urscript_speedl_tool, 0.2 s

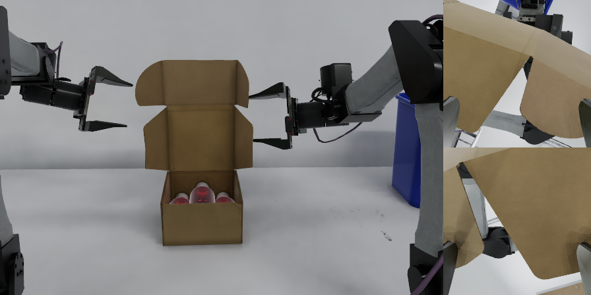R 71 223 782, -96 15 22, 6 93 -36, 87. L -220 204 821, 86 31 41, 15 -91 38, 87. Camera 464, 0 35 94, 100 0 0

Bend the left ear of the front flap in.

speedl(in_tool([-0.014, 0.000, 0.018, 0.07, 0.00, 0.01]), a=5) # right
rq_move(0) # right
speedl(in_tool([-0.103, -0.065, 0.085, -0.23, 0.01, -0.02]), a=5) # left
rq_move(0) # left
